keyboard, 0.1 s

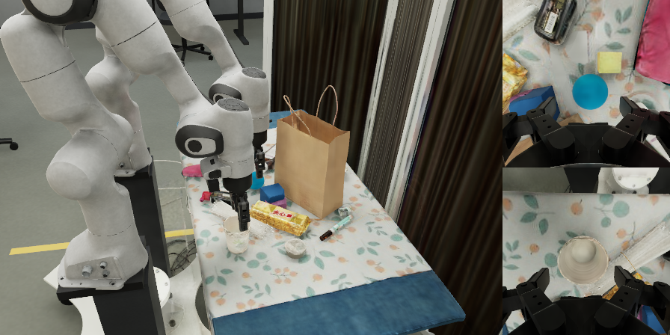R -32 710 844, 3 100 0, -25 1 97, 85. L 15 738 1123, 2 100 0, -23 1 97, 85. Camera 818, 0 55 84, 100 0 0

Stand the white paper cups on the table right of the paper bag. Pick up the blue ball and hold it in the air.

R> f7 L> f7
